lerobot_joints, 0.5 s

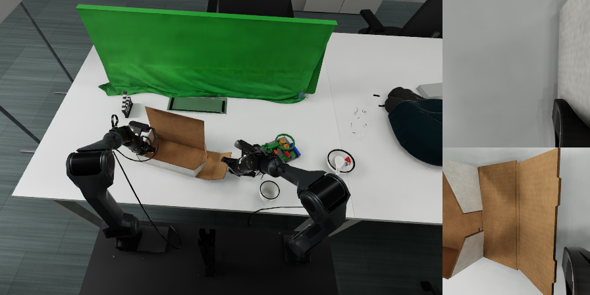R joints 38 96 -50 22 24 33, 267 -49 62, 25 39 -89, -19 -88 -44, 0. L joints 9 102 -53 -13 30 33, 353 333 24, 29 -6 -96, -21 -98 0, 8. Camera -167 -20 934, 52 2 -85, 7 -100 2
{"right_j1.pos": 37.7, "right_j2.pos": 95.6, "right_j3.pos": -49.7, "right_j4.pos": 21.9, "right_j5.pos": 24.1, "right_j6.pos": 33.3, "right_grip.pos": 0, "left_j1.pos": 8.9, "left_j2.pos": 101.6, "left_j3.pos": -52.7, "left_j4.pos": -13.5, "left_j5.pos": 30.1, "left_j6.pos": 33.4, "left_grip.pos": 8}

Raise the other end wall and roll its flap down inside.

{"right_j1.pos": 37.5, "right_j2.pos": 101.3, "right_j3.pos": -44.0, "right_j4.pos": 38.0, "right_j5.pos": 13.5, "right_j6.pos": 15.9, "right_grip.pos": 0, "left_j1.pos": 8.9, "left_j2.pos": 101.6, "left_j3.pos": -52.7, "left_j4.pos": -13.5, "left_j5.pos": 30.1, "left_j6.pos": 33.4, "left_grip.pos": 0}
